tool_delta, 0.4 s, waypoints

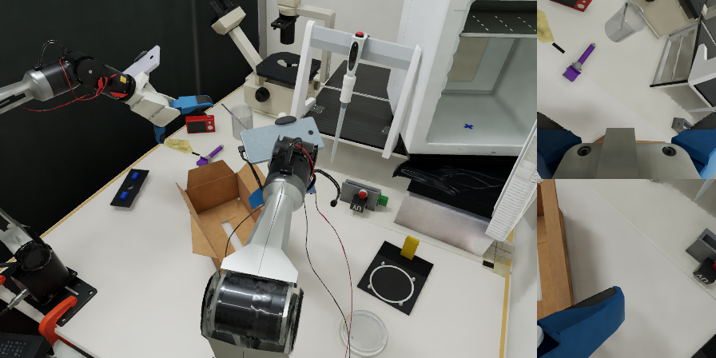R 24 635 615, -7 81 58, 97 -9 24, 117. L -203 600 834, 53 71 47, 79 -61 3, 45. Camera 820, 0 69 72, 100 1 0

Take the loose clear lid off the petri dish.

R371596479483470525499 L500500500500500500501
